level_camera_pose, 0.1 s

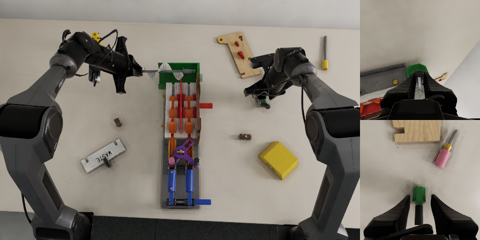R 266 813 414, -1 100 2, 98 0 22, 37. L -136 729 460, 51 83 22, 0 -26 97, 13. Camera 840, -1 93 38, 100 1 0
R567703354499600502598500522037 L466682365551583522500474597013

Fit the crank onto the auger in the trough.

R567703353499600502598500522008 L466682365551583522500474597000
